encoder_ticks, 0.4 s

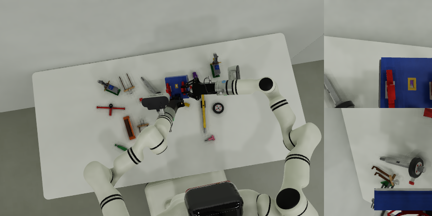R joints 44 91 -106 -50 116 62 64, 463 -66 201, 28 84 -47, -90 6 -44, 17. L joints -56 -103 125 91 -33 -66 -69, 441 -24 176, 52 -38 -77, -22 -93 31, 22. Camera 222 81 1385, 16 -3 -99, -25 -97 -1
2550,3083,839,1477,3368,2753,2782,17,1414,876,3469,3088,1672,1295,1265,22

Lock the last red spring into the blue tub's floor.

2558,3085,843,1496,3374,2766,2770,32,1415,875,3468,3089,1672,1295,1265,0
